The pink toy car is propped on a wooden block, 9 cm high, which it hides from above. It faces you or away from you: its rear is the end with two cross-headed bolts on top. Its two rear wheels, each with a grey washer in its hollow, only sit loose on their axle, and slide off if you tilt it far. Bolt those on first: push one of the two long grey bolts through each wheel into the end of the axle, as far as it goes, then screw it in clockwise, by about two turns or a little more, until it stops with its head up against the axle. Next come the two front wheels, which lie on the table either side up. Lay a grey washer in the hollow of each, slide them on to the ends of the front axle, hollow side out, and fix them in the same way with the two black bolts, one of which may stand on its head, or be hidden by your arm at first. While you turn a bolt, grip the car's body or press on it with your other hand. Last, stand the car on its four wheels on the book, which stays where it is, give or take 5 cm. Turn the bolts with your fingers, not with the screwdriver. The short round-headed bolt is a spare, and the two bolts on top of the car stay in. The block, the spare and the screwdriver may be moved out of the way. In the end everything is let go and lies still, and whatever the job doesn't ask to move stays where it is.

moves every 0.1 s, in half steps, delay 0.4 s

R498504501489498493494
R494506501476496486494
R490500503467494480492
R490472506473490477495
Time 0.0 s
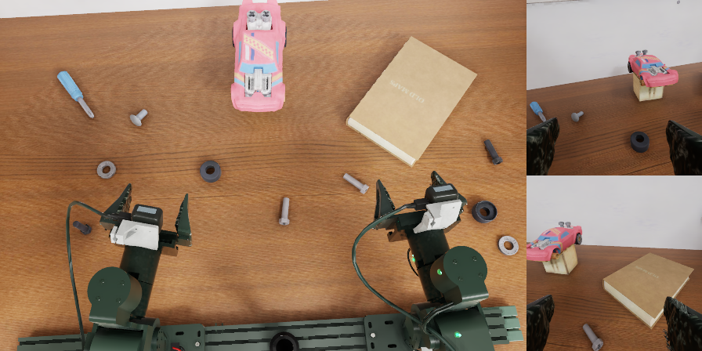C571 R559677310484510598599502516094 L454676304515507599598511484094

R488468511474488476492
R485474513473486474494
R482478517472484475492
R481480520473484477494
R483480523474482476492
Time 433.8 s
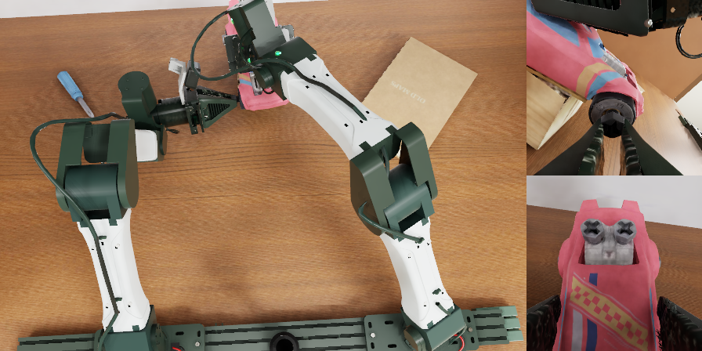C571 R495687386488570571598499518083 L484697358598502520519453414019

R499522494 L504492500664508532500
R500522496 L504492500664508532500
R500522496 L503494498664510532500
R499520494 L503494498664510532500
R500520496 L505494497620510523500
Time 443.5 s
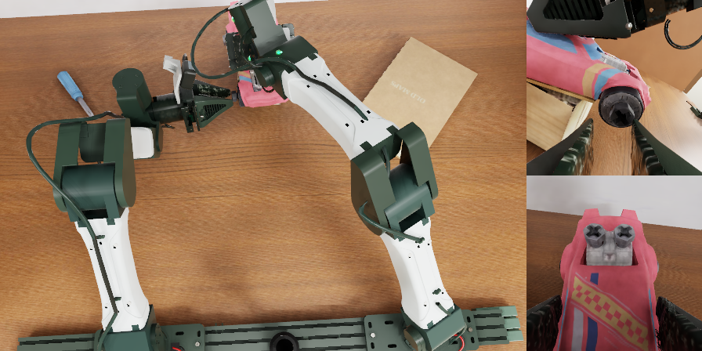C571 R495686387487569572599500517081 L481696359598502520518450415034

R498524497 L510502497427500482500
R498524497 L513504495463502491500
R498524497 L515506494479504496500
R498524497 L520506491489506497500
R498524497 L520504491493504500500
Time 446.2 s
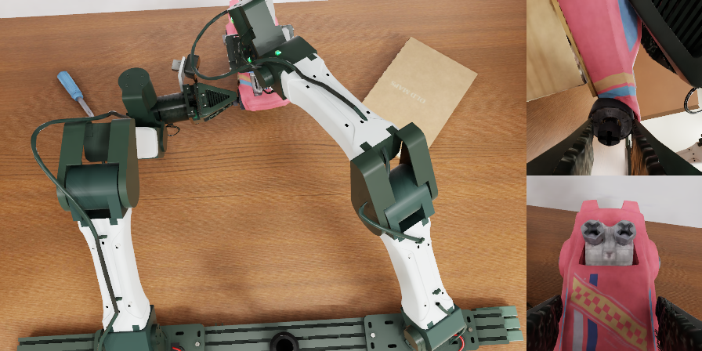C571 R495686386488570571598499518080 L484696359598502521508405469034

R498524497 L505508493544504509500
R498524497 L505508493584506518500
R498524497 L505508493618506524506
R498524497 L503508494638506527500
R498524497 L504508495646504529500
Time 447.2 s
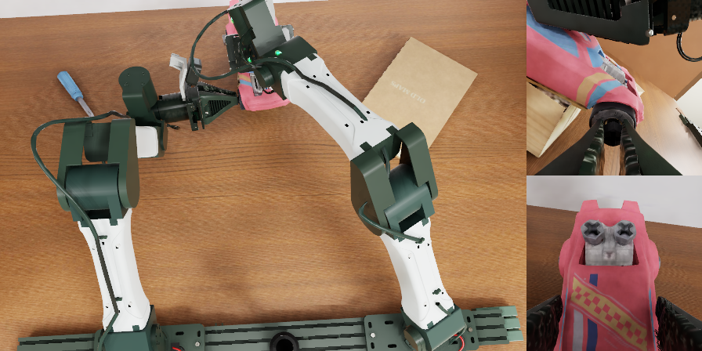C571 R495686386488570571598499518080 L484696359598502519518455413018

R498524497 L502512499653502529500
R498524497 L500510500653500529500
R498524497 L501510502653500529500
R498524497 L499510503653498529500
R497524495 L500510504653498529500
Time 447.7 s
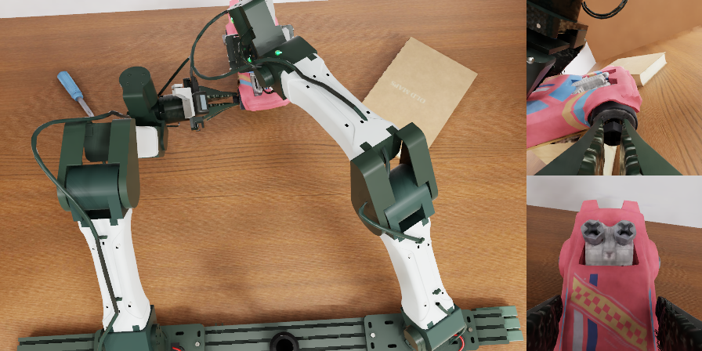C571 R495686386488570571598499518080 L484696358599502517514546412018

R497524495 L499508505653498529500
R497524495 L500506507611496521500
R497524495 L500504507570496513500
R497524495 L499502505534496506517
R497524495 L499502505516496504517
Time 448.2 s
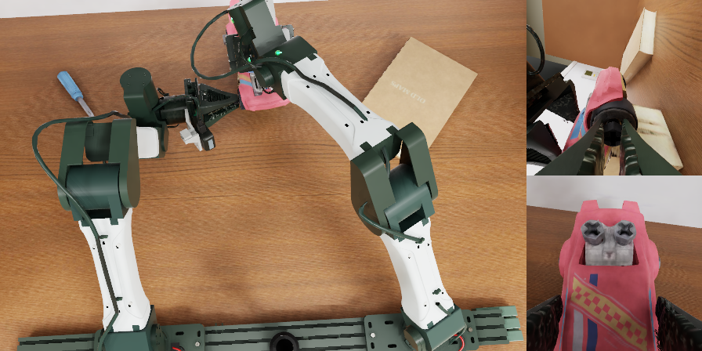C571 R495686386488570571598499518080 L485697357599503516500599485018

R497524495 L491502508506494503509
R497524495 L483502510503492501500
R497524495 L475498510503492501500
R497524495 L473500509497492499500
R497524495 L476502507493494500500
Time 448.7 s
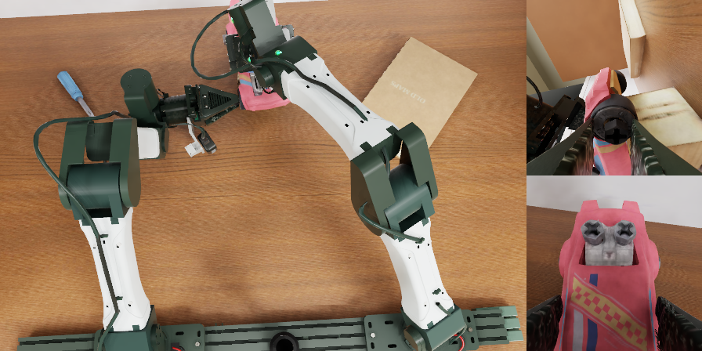C571 R495686386488570571598499518080 L485698358598503518493597523034

R497524495 L480502505450494490500
R497524495 L484500505407494480500
R497524495 L488500503371494473500
R497524495 L488504503350494469500
R497524495 L488502503342492466500
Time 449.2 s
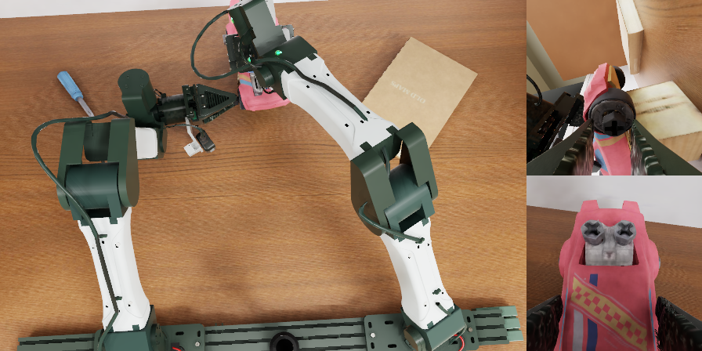C571 R495686386488570571598499518080 L483698359598503520492597524034

R497524495 L488500503339492466500
R497524495 L488500503335492466500
R497524495 L488500503334494464500
R497524495 L488496503338492464500
R497524495 L488494503338492464500
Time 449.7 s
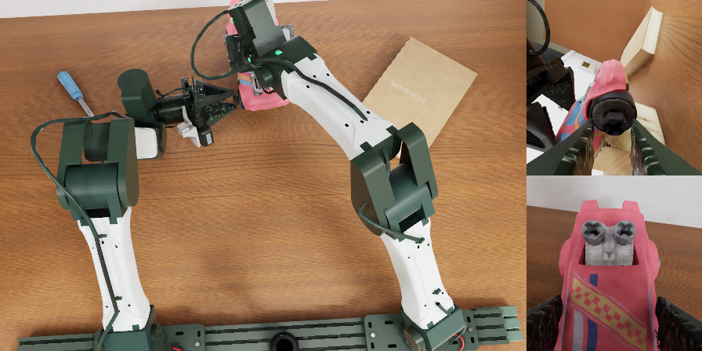C571 R495686386488570571598499518080 L483698359598503520507589454034

R497524495 L488498503334494464500
R497524495 L488498503336494463500
R497524495 L488498503336494463500
R497524495 L488500503334494464500
R497524495 L488504503334494464500
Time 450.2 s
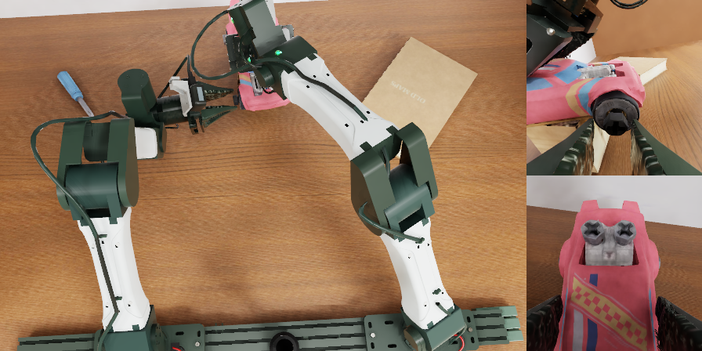C571 R495686386488570571598499518080 L483698359598503520519511402034

R497524495 L488502503337494465500
R497524495 L493500500381496474500
R497524495 L497500499424498484500
R497524495 L503502498458500492500
R497524495 L507502496477502497500
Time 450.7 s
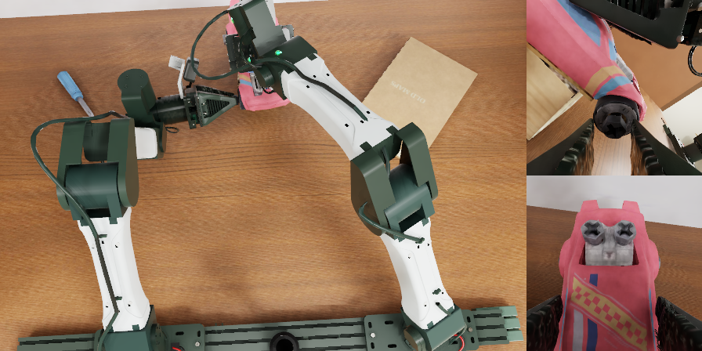C571 R495686386488570571598499518080 L483697359598502520514423438034

R497524495 L509502495487502498500
R497524495 L508496498
R497524495 L505496497
R497524495 L502496499
R497524495
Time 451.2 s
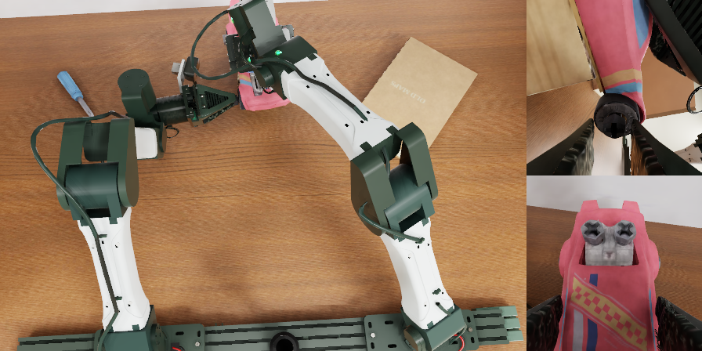C571 R495686386488570571598499518080 L483698359598502520507404474034

R497524495
R497524495
R497524495
R497524495
R495524496
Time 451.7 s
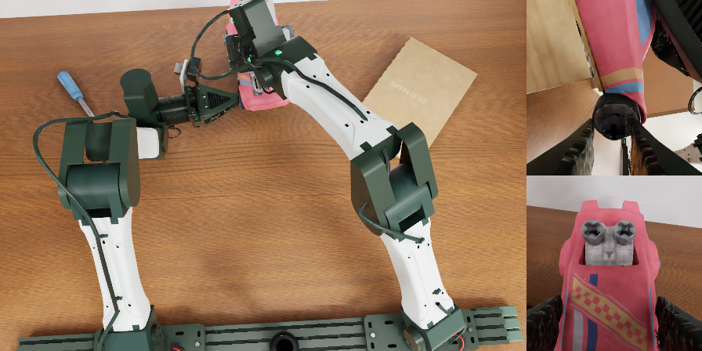C571 R495686386488570571598499518080 L484698359598502519507403475034

R497524495
R497524495
R497524495
R497524495
R497524495 L500496500
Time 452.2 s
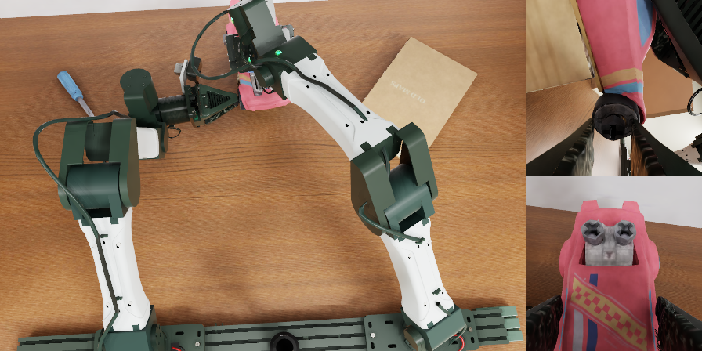C571 R495686386488570571598499518080 L484698359598502519507403476034

R497524495 L502494499504500500500
R497524495 L503494498504500500480
R497524495 L504498500500500500480
R497524495 L503502498497500499490
R497524495 L503502498
R497524495 L503502498540502509500
R497524495 L503504498586502517500
R497524495 L503500498625504525506
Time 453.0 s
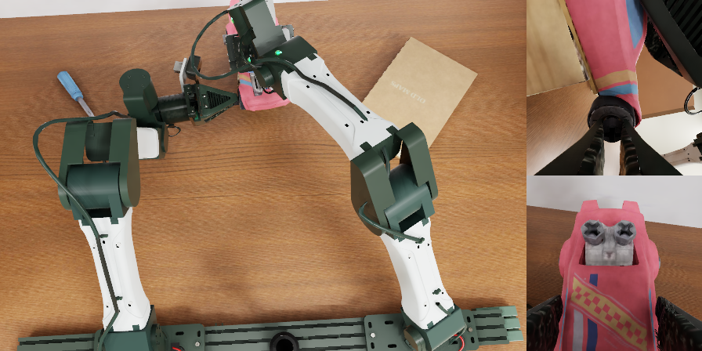C571 R495686386488570571598499518080 L484697359598502519507404473018

R497524495 L503502498643504528500
R497524495 L503502498653504529500
R497524495 L503502498656504530500
R497524495 L503504498659504531500
R497524495 L502504499661504532500
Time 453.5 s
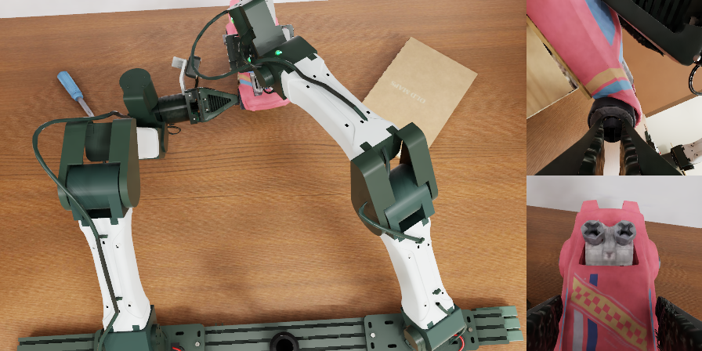C571 R495686386488570571598499518080 L484697359598502519513421441018

R497524495 L502504499661504532500
R497524495 L502504499661504532500
R497524495 L503504501659502531500
R497524495 L503502501659502531500
R497524495 L503502501659502531500
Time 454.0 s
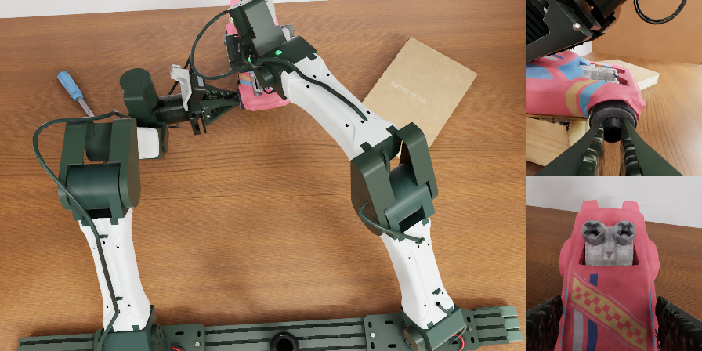C571 R495686386488570571598499518080 L484697358598502519518514403018

R497524495 L501504502660502530500
R497524495 L501504502660502530500
R497524495 L501504502659502531500
R497526495 L501504502615502524500
R497526495 L501504502573502515500
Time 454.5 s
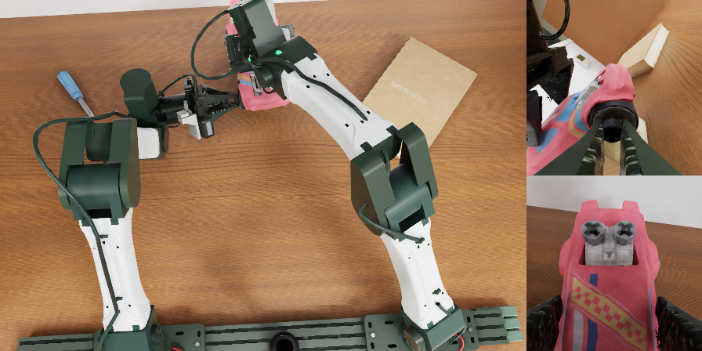C571 R495686386488570571598499518080 L485697358598502519506590456018

R497524495 L499500503539500508516
R495524496 L499500503518500503516
R497524495 L491500505508498502510
R497524495 L483500507505496501500
R497524495 L476498511503494501500
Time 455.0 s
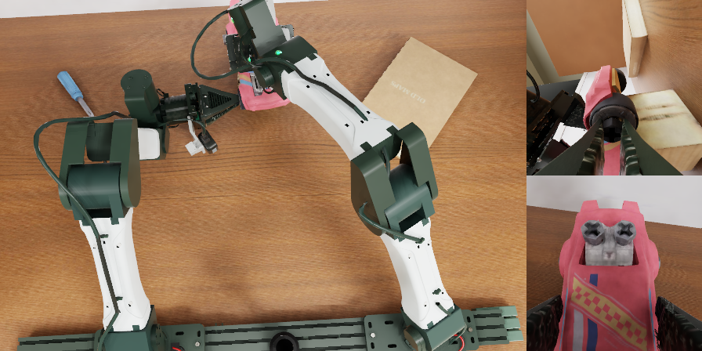C571 R495686386488570571598499518080 L485698358598503519494598518021

R497524495 L472498512502492499500
R497524495 L476498511500494500500
R497526495 L480502509453494490500
R495524496 L485502506407494480500
R497524495 L488500507373494472500
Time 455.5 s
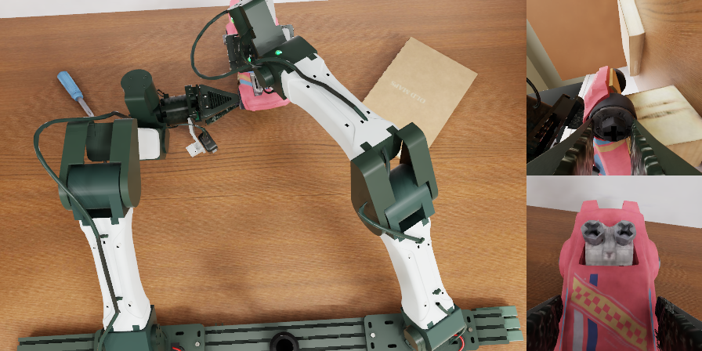C571 R495686386488570571598499518080 L485698358598503519493597525034

R497524495 L487500505352494468500
R497524495 L487502505344494465500
R497524495 L487502505339494466500
R497524495 L487502505337494465500
R497524495 L487500505338494464500
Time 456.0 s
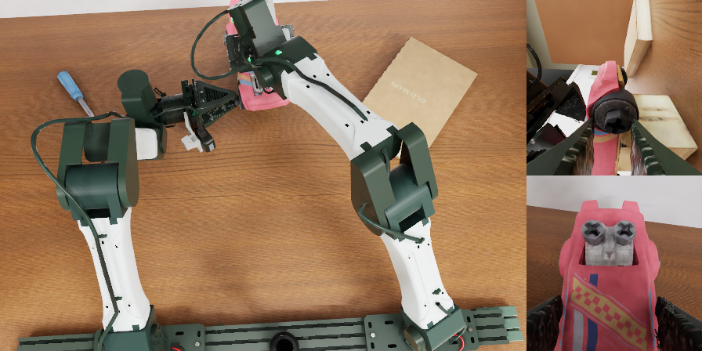C571 R495686386488570571598499518080 L483697359598503520500599488034

R497524495 L488496507339494466500
R497524495 L488498507337494465500
R497524495 L488498507339494466500
R497524495 L486492508341492465500
R497524495 L486494508341492465500
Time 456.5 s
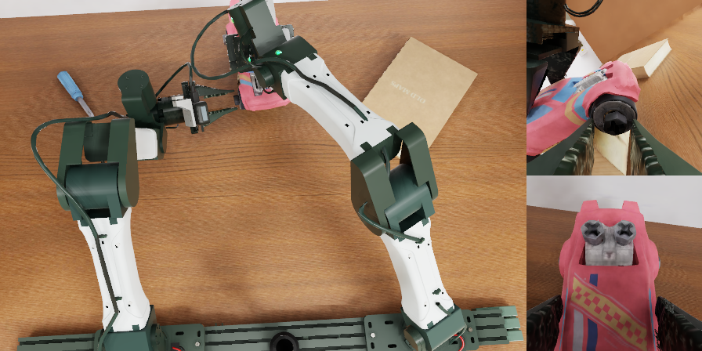C571 R495686386488570571598499518080 L483698358598503520516546413034

R497524495 L486494508341492465500
R495524496 L488496507339494466500
R497524495 L488496507339494466500
R497524495 L492494507384496475500
R495524496 L497492506431496484500
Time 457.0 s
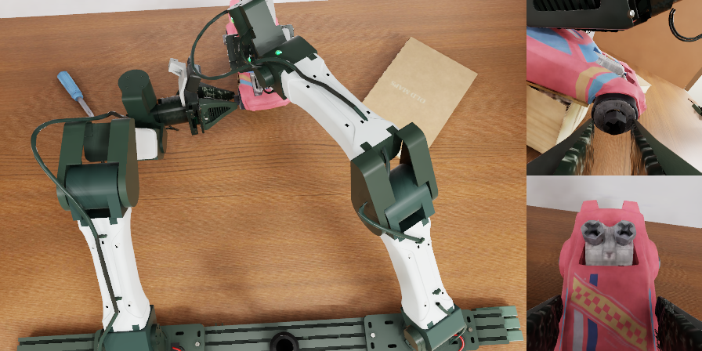C571 R495686386488570571598499518080 L483698358598502520518452414034

R497524495 L502492503465498492500
R497524495 L506494503482500497500
R497524495 L509494499492502498500
R497524495 L507494500
R497524495 L505494501
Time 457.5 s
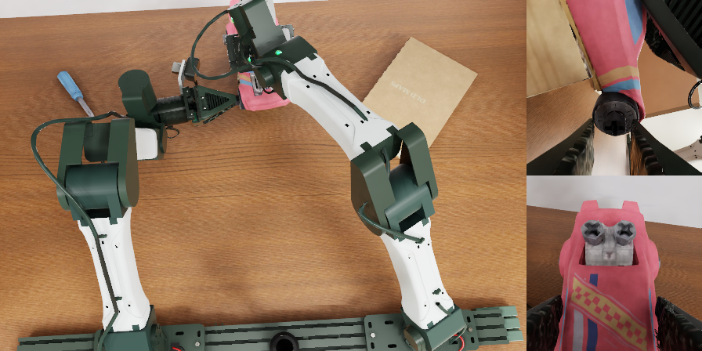C571 R495686386488570571598499518080 L483698359598502520508405470034

R497524495 L502494503
R497524495 L500496504
R497524495 L500496504
R497524495 L500496504
R497526495 L499496503
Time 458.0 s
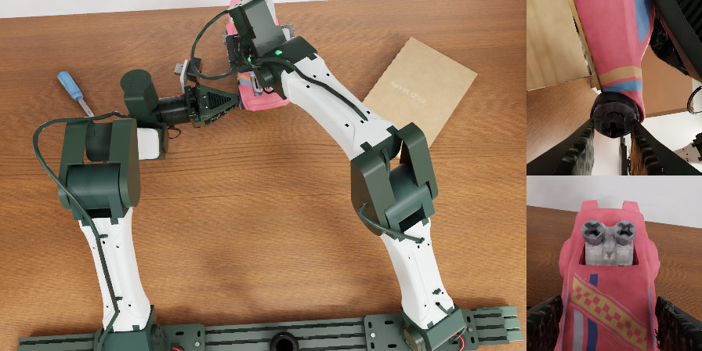C571 R495686386488570571598499518080 L484698358598502519507403476034

R497524495 L499496503
R497524495 L499496503
R497524495 L499496503
R497524495
R497524495
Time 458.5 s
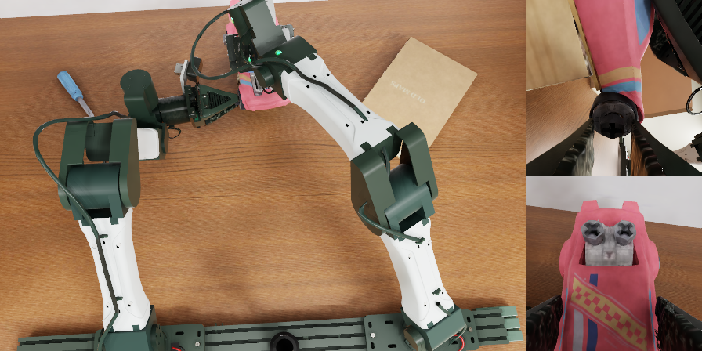C571 R495686386488570571598499518080 L484697358598502519506403477034

R497526495
R497524495
R497524495 L503500501
R497524495 L505500501503498501500
R497524495 L505502501503500501481
R495524496 L504504500503500501481
R495524496 L502504499501500502491
R497524495 L502504499
R497524495 L502502499547500510500
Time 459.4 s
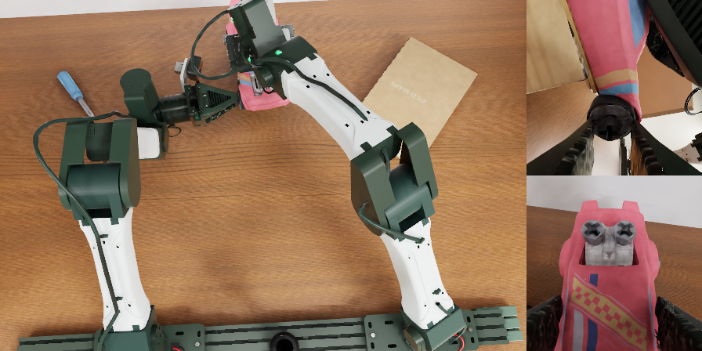C571 R495686386488570571598499518080 L485697359598502519507403475029

R497524495 L502502499591502517500
R497524495 L502502499625502525500
R497526495 L502504499642502529500
R497526495 L501506497651504530500
R497524495 L501504497654504531500
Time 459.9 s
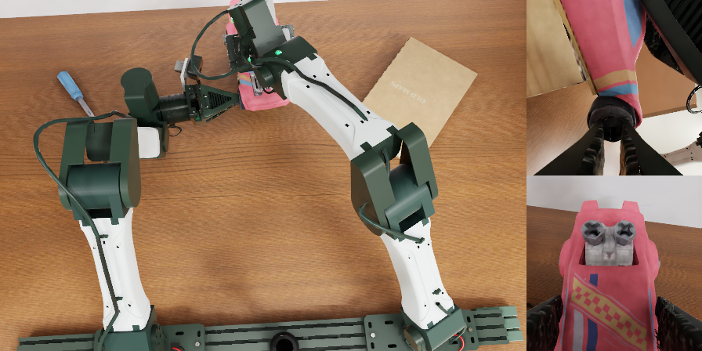C571 R495686386488570571598499518080 L485697359598502519508406466018

R497526495 L501504497656504530500
R497524495 L502504499656502530500
R497524495 L502506499657502532500
R497526495 L500508500657502532500
R497526495 L500508500657502532500
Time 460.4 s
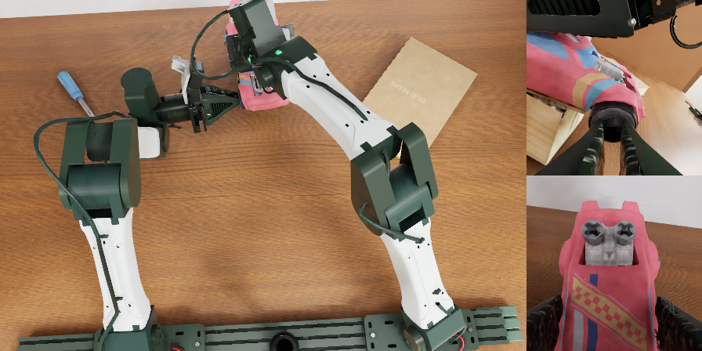C571 R495686386488570571598499518080 L485697359598502519518467407018

R497526495 L500506500657502532500
R497526495 L500504500657502532500
R497526495 L500504500657502532500
R497526495 L498504501656500530500
R497524495 L498502501656500530500
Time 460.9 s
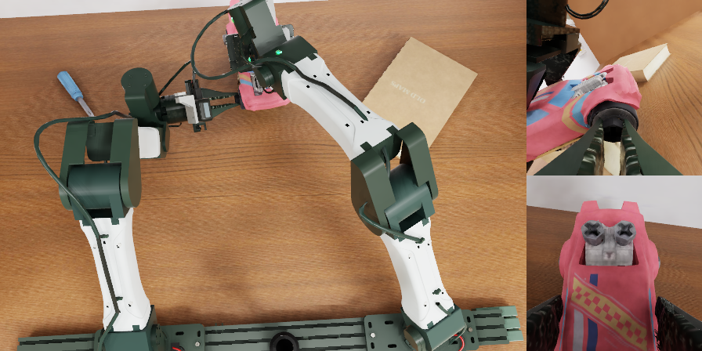C571 R495686386488570571598499518080 L485697358598502518513559421019

R497526495 L498504501611500521500
R496526493495500499500 L498508501568498514500
R496526493495500499500 L498508501532498507516
R496528493495500499500 L498508501514498504516
R497526495495500499500 L490508503505496501509
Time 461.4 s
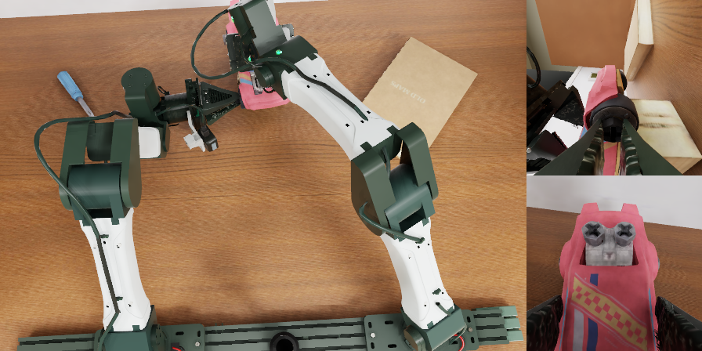C571 R495686386488569571598499518079 L485697358598502518496599510019

R496526493495500499500 L483508503501496502500
R496526493495500499500 L477508504498494501500
R497526495495500499500 L473506506497494499500
R497526495495500499500 L477504504497494499500
R496526493 L480506502450494490500
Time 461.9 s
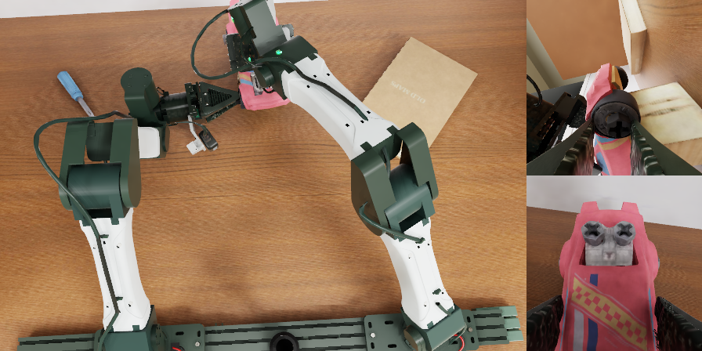C571 R495686386488569571598499518079 L485697359598503520492597525034

R497526495 L485508502403494480500
R497526495 L487508501367494470500
R497526495 L487506501349494467500
R497526495 L488504500341494465500
R497526495 L488506500336494463500
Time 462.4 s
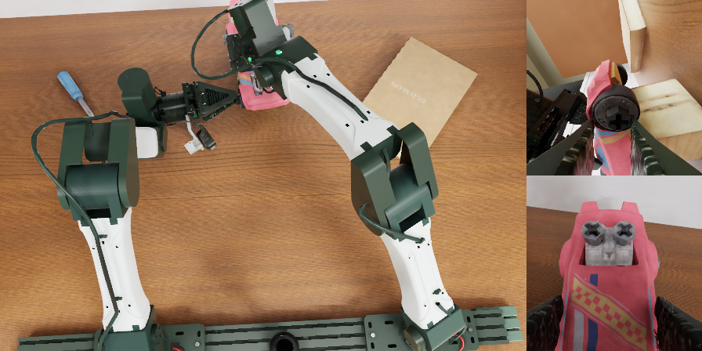C571 R495686386488569571598499518079 L484697360598503521493598519034

R497526495 L487504501333494463500
R497526495 L488504500333494463500
R497526495 L487504501333494463500
R497526495 L487504501336494463500
R497526495 L488504500336494463500
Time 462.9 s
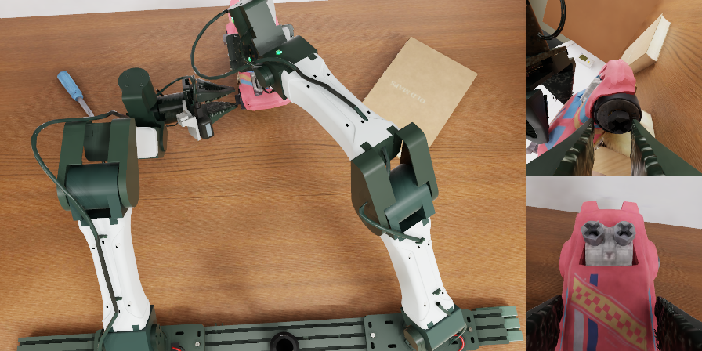C571 R495686386488569571598499518079 L484697359598503520511578438034

R497526495 L487506501336494463500
R497526495 L488504500336494463500
R497526495 L488506500336494463500
R497526495 L488506500336494463500
R497526495 L488506500334494464500
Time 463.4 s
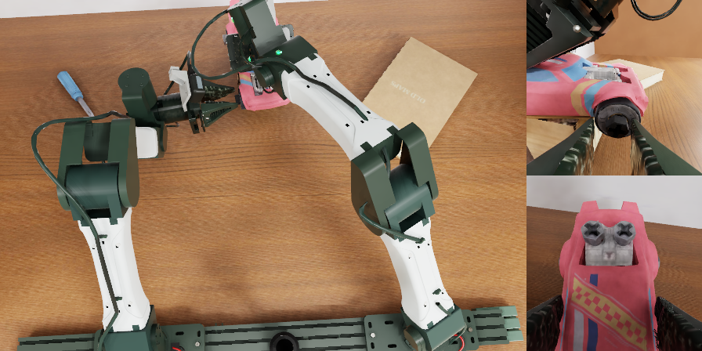C571 R495686386488570571598499518079 L484697359598502520520491402034

R497526495 L493506500378496473500
R497526495 L498502497424498484500
R497526495 L502502496460500491500
R497526495 L506502494476502495500
R497526495 L509504495485502497500
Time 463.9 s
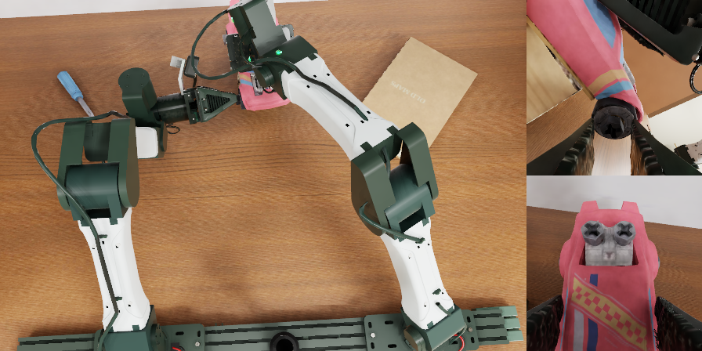C571 R495686386488570571598499518079 L484697360598502520512413453034

R497526495 L509504495490502499500
R497526495 L506504494492502498500
R497526495 L502504496492500498500
R497526495 L498504497492500498500
R497526495 L498508497490500499500
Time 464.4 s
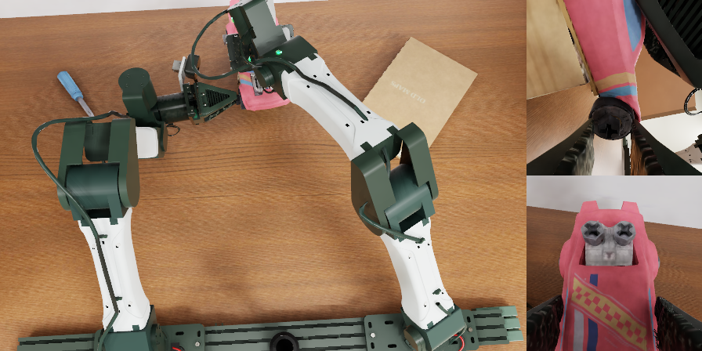C571 R495686386488570571598499518079 L484697359598502520507404473034

R497526495 L498510497493500500500
R497526495 L498510497493500500500
R497526495 L498508497
R497526495 L499508498
R497526495 L499506498
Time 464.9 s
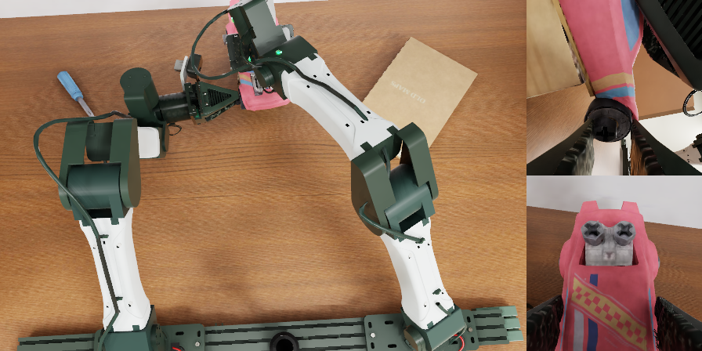C571 R495686386488570571598499518079 L485696359598501520507404474034

R497526495 L499506498
R497526495 L499504498
R497526495 L499504498
R497526495 L499504498
R497526495 L499504498
